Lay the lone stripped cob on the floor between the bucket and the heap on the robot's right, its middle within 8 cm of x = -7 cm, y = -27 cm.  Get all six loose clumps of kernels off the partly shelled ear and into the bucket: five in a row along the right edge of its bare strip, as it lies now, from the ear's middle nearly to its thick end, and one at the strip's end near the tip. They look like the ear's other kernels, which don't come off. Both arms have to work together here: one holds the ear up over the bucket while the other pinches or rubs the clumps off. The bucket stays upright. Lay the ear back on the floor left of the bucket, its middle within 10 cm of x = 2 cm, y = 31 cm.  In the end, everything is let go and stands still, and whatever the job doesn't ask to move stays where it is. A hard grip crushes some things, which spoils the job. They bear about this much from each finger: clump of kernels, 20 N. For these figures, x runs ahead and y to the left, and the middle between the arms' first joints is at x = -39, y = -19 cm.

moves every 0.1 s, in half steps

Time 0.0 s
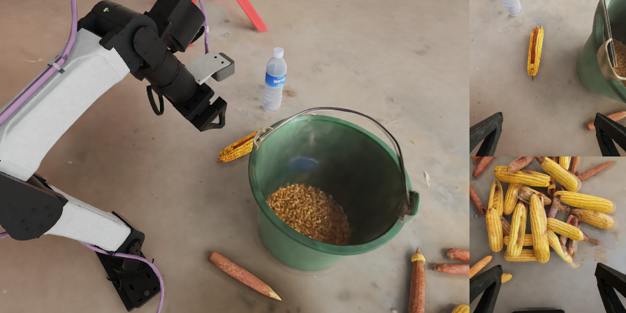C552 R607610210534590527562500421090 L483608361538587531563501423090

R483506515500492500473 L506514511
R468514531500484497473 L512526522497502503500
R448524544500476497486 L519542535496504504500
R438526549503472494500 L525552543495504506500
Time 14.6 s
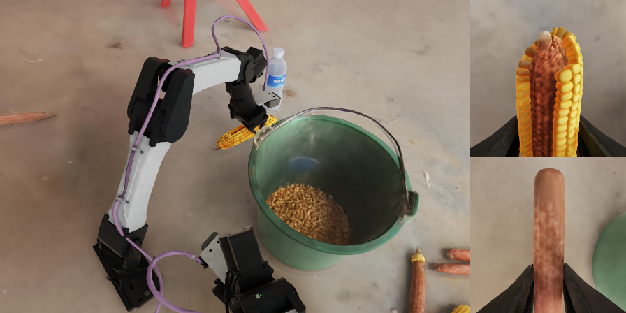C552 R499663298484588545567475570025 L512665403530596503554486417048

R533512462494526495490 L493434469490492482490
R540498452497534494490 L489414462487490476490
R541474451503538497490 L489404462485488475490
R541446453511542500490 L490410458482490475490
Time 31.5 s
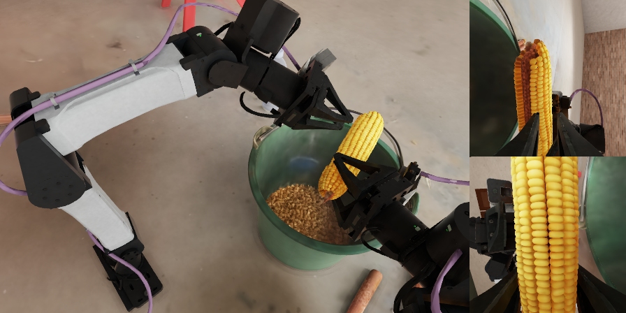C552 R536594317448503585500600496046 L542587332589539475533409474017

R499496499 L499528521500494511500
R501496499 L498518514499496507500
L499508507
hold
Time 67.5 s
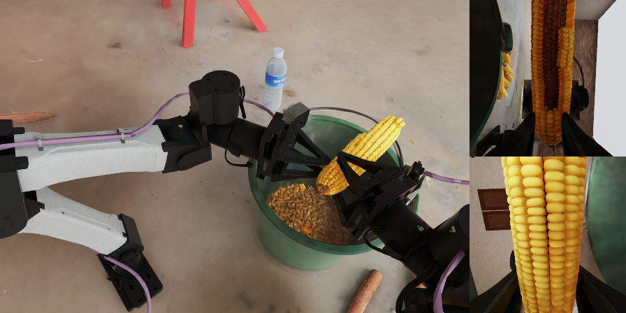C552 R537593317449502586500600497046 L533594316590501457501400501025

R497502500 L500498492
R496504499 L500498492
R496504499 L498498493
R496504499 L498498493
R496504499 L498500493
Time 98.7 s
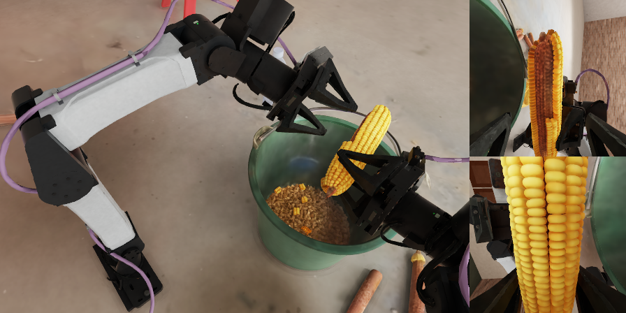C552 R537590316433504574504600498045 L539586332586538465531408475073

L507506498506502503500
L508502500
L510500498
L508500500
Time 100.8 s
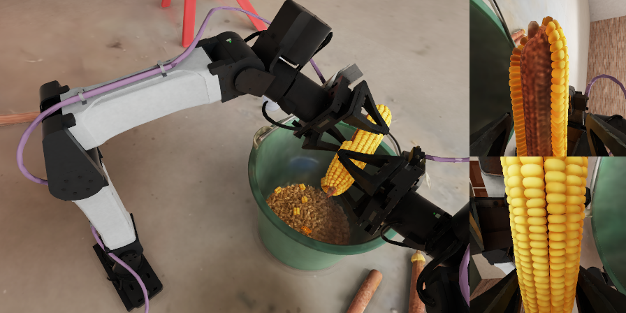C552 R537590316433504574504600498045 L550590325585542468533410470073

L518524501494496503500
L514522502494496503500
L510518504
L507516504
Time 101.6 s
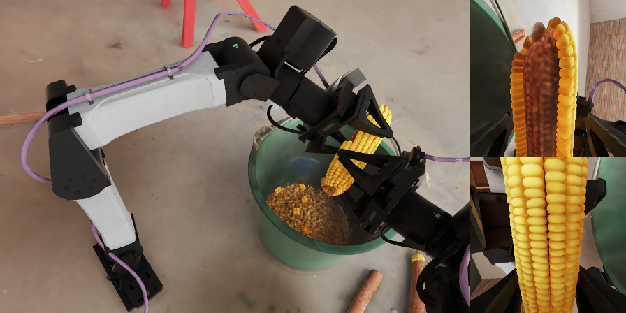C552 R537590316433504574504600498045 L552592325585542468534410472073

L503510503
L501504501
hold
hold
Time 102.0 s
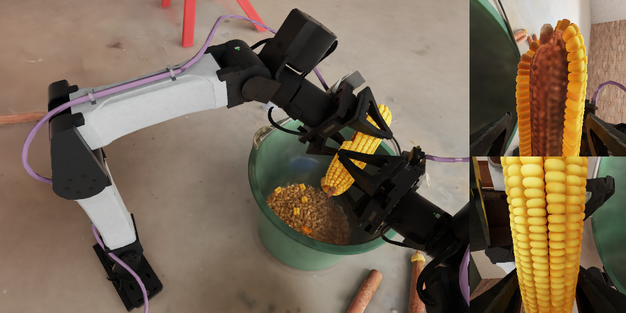C552 R537590316433504574504600498045 L552593326585542468535410473073

L500500500503500500460
L500500500501500501460
L499500499501502501460
L499502499501502501460
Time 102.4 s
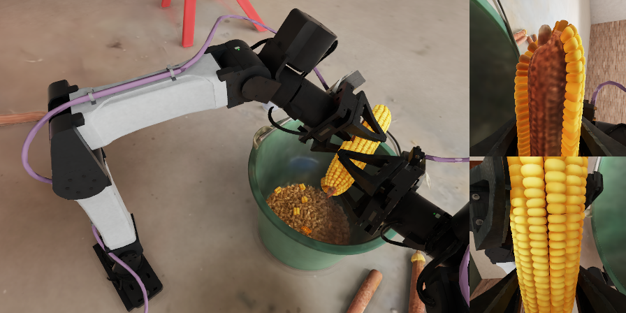C552 R537590316433504574504600498045 L552593326585542468535410473049

L499502499501502501460
L499500499501502501460
R501500501500500500532
R500500500500500500532
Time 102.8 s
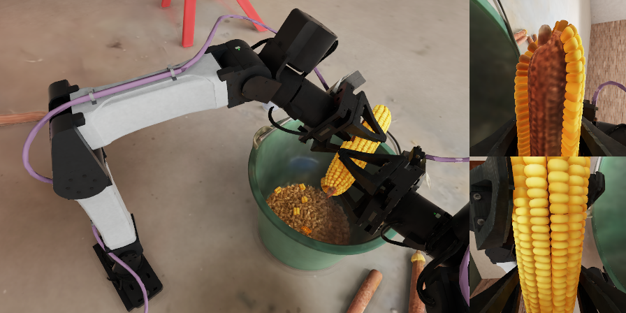C552 R537589315433503574504600499062 L552594326584544468536411473049

R500500500500500500527
R500514503 L499482499501500493490
R502512504 L499480499503500491490
R502512504 L499482499501500493490
R500512503 L499482499501500493490
R499512504 L500482500501500493490
R502512504 L500482500501500493490
R502512504 L500482500501500493490
R502512504 L499484499503500494490
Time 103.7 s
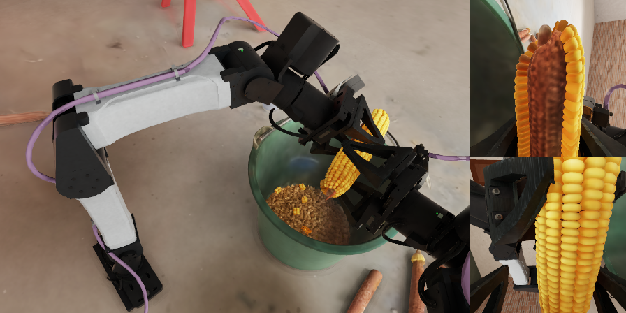C552 R537588315433502574504600500077 L552595326584544468537411473049

R499512504 L499486499
R500512503 L496488499
R502510504 L499492499
R502510504
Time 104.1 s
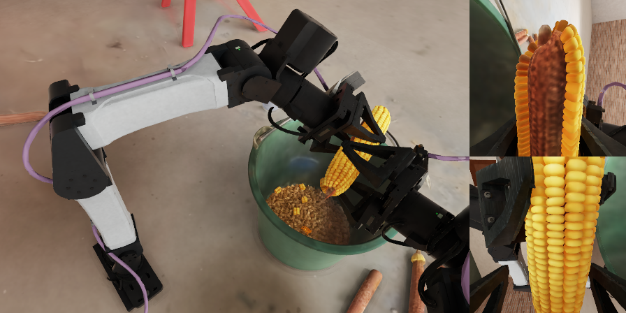C552 R537589315433503574504600500077 L552593326584543468535411473049

R500508503
R500508503
R502506504
R502506504
R500504503
R500506503
R500506503
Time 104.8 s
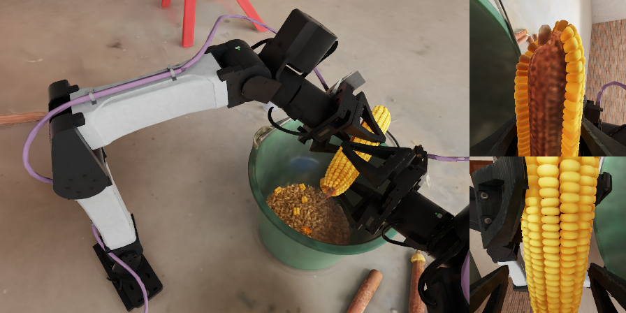C552 R537589315433503574504600499077 L552593326585543468535411473049

R500504503
hold
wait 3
R507498493 L485500508503500503490
R514498485 L471500516507498507490
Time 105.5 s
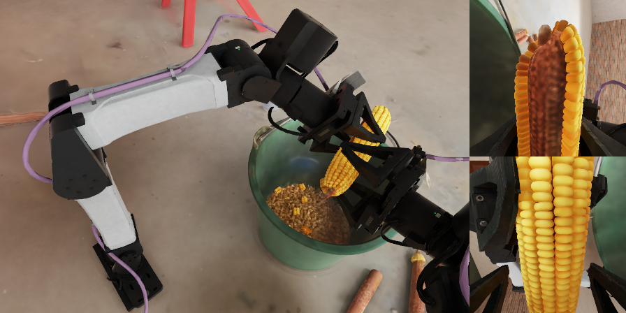C552 R537590316433504575504600498077 L552593325584544468535411472049

R523498472 L447502533512498511490
R531496458 L428500547516498515490
R532494445 L415502558517498516490
R522478444503498491500 L414510556518500519490
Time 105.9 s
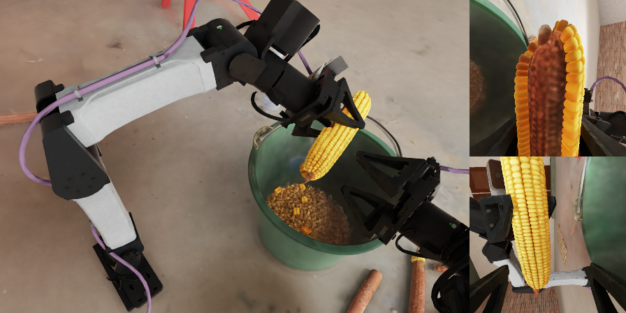C552 R543593313435506576503600495077 L544591334583550475540415465049

R511468447505496483500 L414520551515502522490
R506472450502496477500 L414528551512504522490
R502478460502496480500 L432528535508506518490
R502480463499498477500 L435534534506506520490
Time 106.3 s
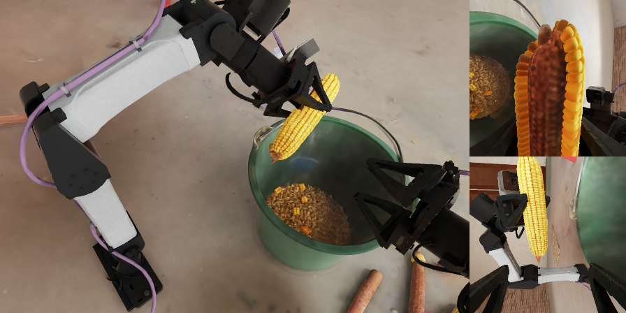C552 R546592309436512576511599494077 L533592343580557482547422458049

R502482463499500475500 L436536536505508521490
R503478465498502470500 L429538549505506521490
R505478466501502476500 L445540541501506520490
R505480469499504475500 L447556538498508523490
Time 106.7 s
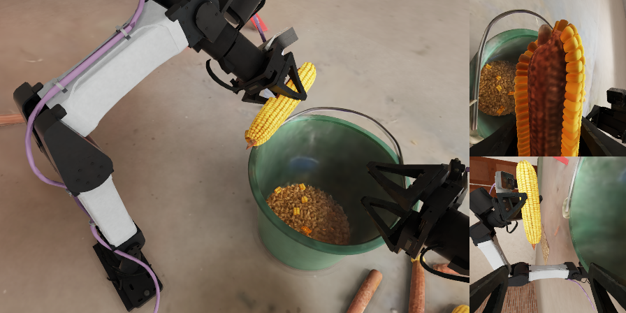C552 R546591307438520575523597493077 L524593352577563487551428452049

R505488469498504473500 L449560540499508524490
R506486470496506469500 L439562553502506524490
R503486473499504475500 L449554543499504521490
R501490473498504473500 L450558541499504521490
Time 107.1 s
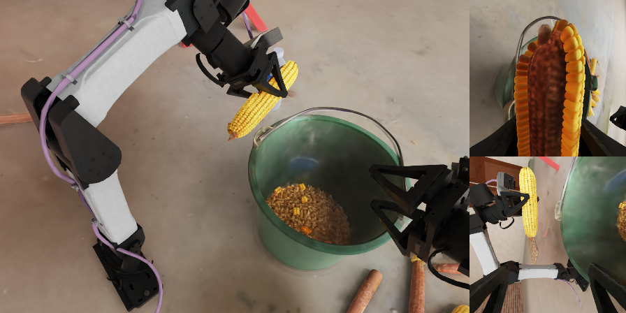C552 R548590305442529576535593490077 L516597360572569490555435448049

R501494473496504472500 L450564544499506521490
R501490473496506469500 L444572554499504524490
R495488476496504475500 L452564545498502523490
R492496476496502475500 L456568541498504523490
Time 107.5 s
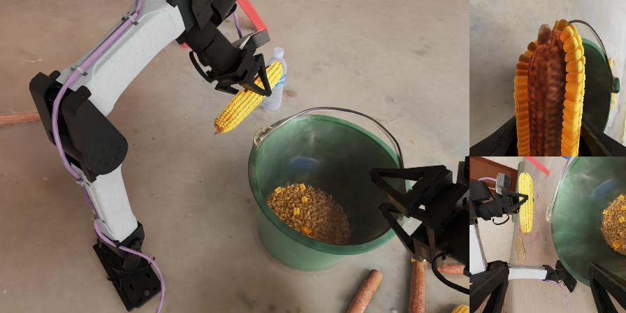C552 R549590303449538577546588487077 L510603368566575494560443444049

R491500478495504473500 L456570541499504521490
R492498479495504470500 L449578551501504523490
R494496480495504476500 L456574541496502521490
R494496480496504475500 L459586541495502523490
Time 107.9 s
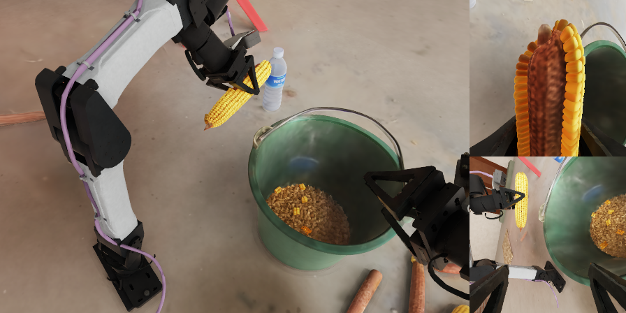C552 R548590302455545577556581485077 L505608376562579500563451440049

R494504483493504472500 L460596539495502523490
R491506483492504471500 L456606547496502524490
R491502486495504476500 L462592538494500521490
R494512489492504476500 L466594539496502521490
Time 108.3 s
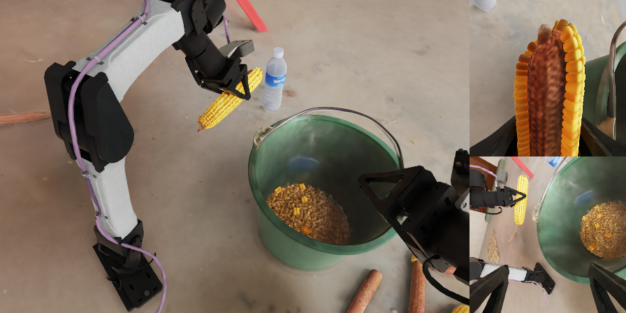C552 R546589301462552577566573483077 L500617384555583504566459437049

R494520489489506473500 L467598538498502523490
R491516489492506471500 L462610541496500524490
R493514493492504476500 L466600531494500521490
R496518493492506476500 L467602532496500521490
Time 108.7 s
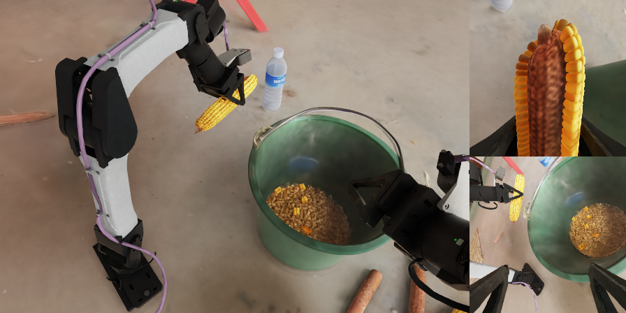C552 R545590300471558576574564479077 L498627390549587508568467435049

R496516493494506475500 L468604531496500521490
R490518493491506472500 L467616535498500523490
R491514495492504479500 L468604525495498520490
R497510494494504483500 L470608524496498521490
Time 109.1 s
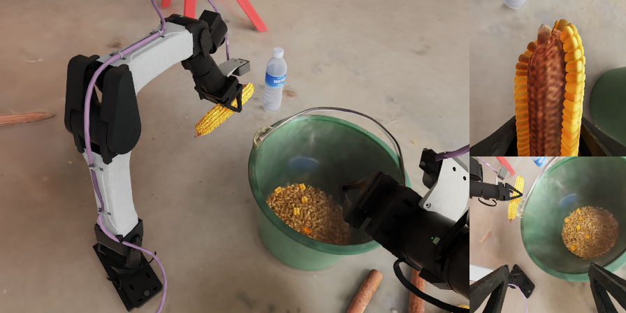C552 R542591300478563575580555477077 L496638396543590512570476433049

R503514494494506486500 L471608522498498523490
R500516494494504486500 L470620526499500524490
R496512496495502490500 L472608518495500523490
R496508496496502493500 L475612512495500523490
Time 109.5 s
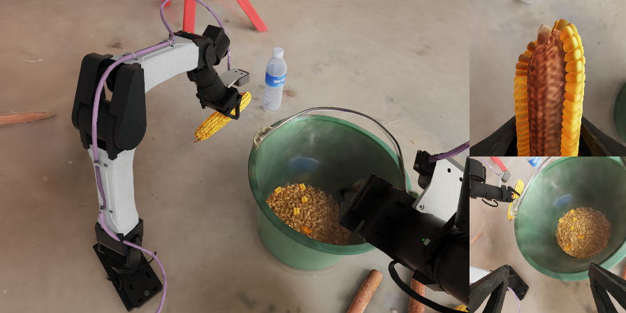C552 R542592299483565574583550475077 L494649402536592517571485432049

R497508497 L476612511498500523490
R497506497 L476624511499500524490
R497506497 L477606504495498523490
R497506497 L480604498495500523490
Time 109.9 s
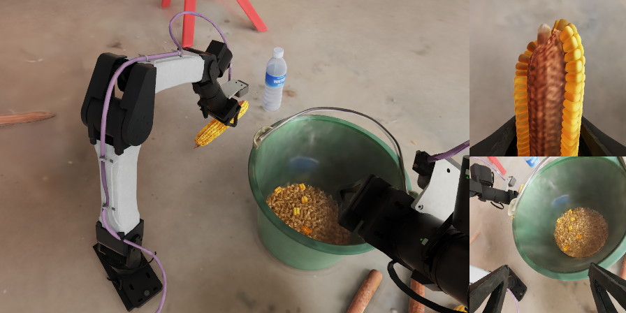C552 R542593299484566574583549474077 L493660406529593522573493432049

R496504499 L483596495496500521490
R497504500 L481598491496500521490
L480594486492500520490
L478586482492500520490
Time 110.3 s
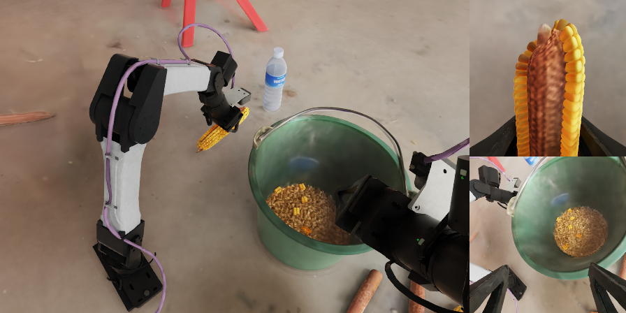C552 R542593299484566573583549474077 L493668408525594526573500431049

L477576481492500517490
L478572477492500517490
L477572475489500517490
L478572474488500519490
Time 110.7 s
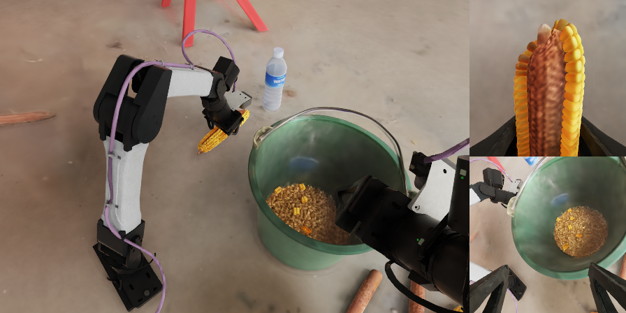C552 R542593299484566573583549474077 L493671410522593529572504431049

L477568472486500517490
L475566468486498517490
L475566468488498516490
L474566467485498516490
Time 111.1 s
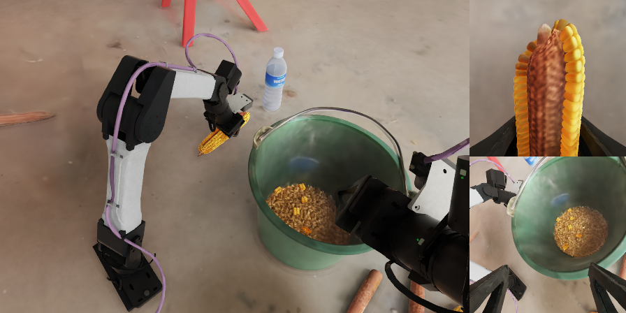C552 R542593299484566573583549474077 L494673410520593530572507431049

L474562467485498513490
L474556467485498513490
L474552467485498513490
L474550467483498512490
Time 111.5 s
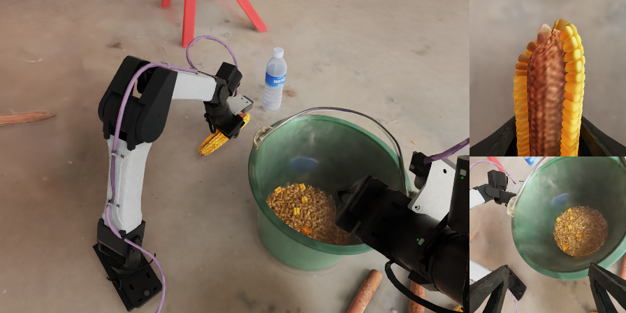C552 R542593299484566573583549474077 L493675410519593530572507431049

L474550467483498512490
L476546470483500512490
L481532477488500510490
L488514486493500504490
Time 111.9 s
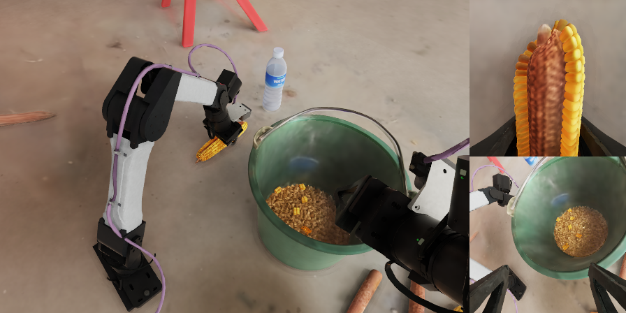C552 R542593299484566573583549474077 L492680407516595525572506431049

L491506489
L491506489
L491506489
L493504490
L493504490
L494504492
L496504493
L497504492
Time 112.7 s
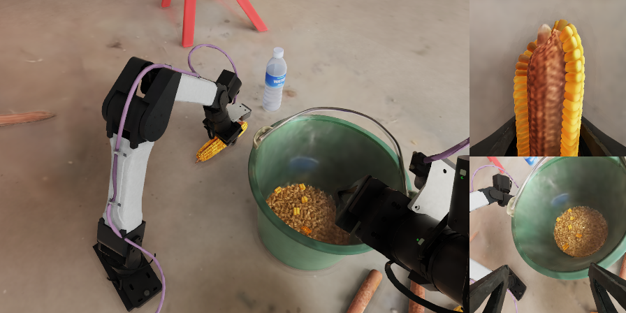C552 R542593299484566573583549474076 L492680407516595526572507431049

L497504492
L496504493
L496504493
L496504493
L497504492
L496504493
L496504493
L496504493497498503521
L497504492497500503521
L496504493497498503519
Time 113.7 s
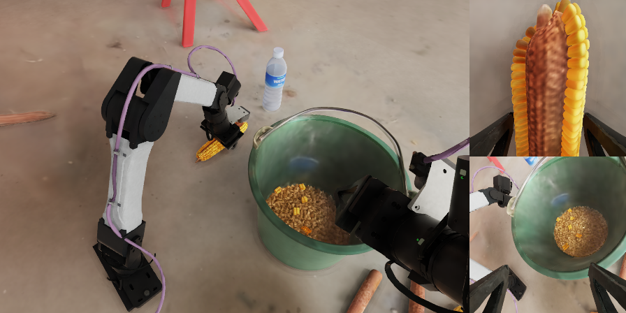C552 R542593299484566573583549474076 L490681405514596524572507431068

L504496507
L506496508
L507496507
L504486504
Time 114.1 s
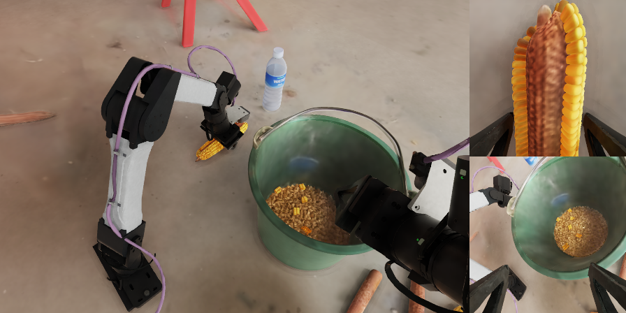C552 R542593299484566573583549474076 L490681405514596524572507431068

L503474503
L497444494
L493414493
L492382500502500489500
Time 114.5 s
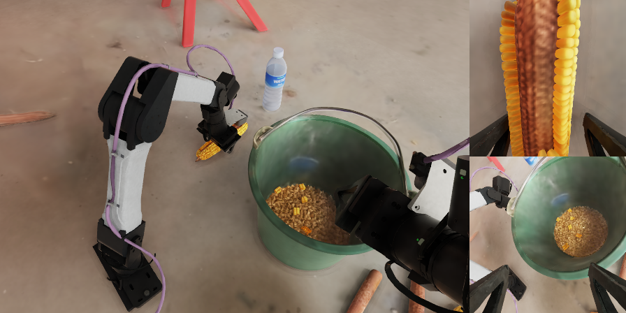C552 R542593299484566573583549474076 L487678399510598516572504430068

L495358514505500480500
L498366526505500477500
L496388524504500476500
L503424520504502481500
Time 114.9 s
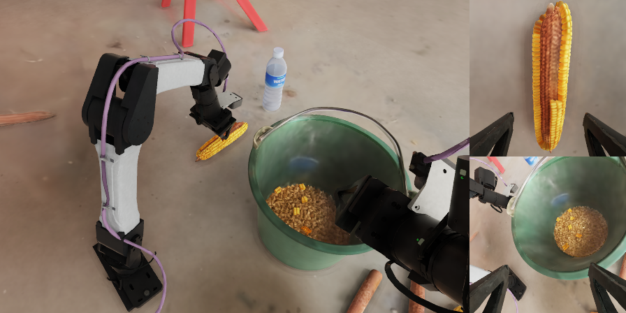C552 R542593299484566573583549474076 L484664400515598513573498432068

L512448517508502486500
L519456523512504487500
L521456531517502485500
L522456535519502485500
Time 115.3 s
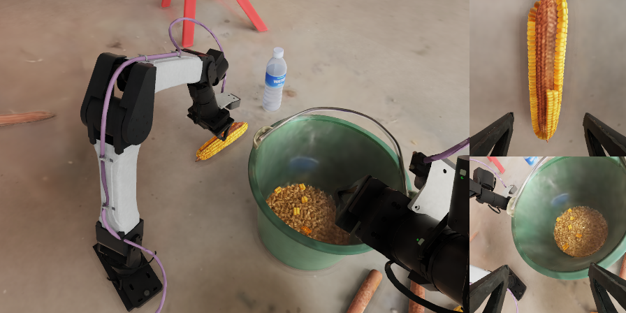C552 R542593299484566573583549474076 L483663397515598508573495432068

L522456538521502487500
L518458536519502488500
L515466531517500491500
L509482520511500494500
